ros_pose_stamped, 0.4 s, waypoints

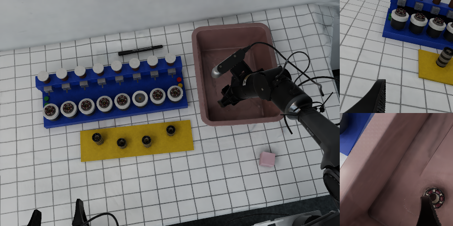R 399 -193 87, 33 17 -93, 45 -89 0, 34. L 172 288 144, 93 -8 -37, 0 -98 21, 100. Camera 99 40 953, 29 -6 -95, -21 -98 0
right_pose: {position: {x: 0.3986, y: -0.1933, z: 0.0874}, orientation: {x: -0.955, y: -0.228, z: -0.183, w: 0.045}}
right_gripper: {position: 0.0336}
left_pose: {position: {x: 0.1719, y: 0.2879, z: 0.1444}, orientation: {x: 0.826, y: 0.060, z: 0.554, w: 0.086}}
left_gripper: {position: 0.0998}

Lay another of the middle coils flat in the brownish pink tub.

right_pose: {position: {x: 0.4061, y: -0.0794, z: 0.1429}, orientation: {x: -0.936, y: -0.286, z: -0.196, w: 0.059}}
right_gripper: {position: 0.0328}
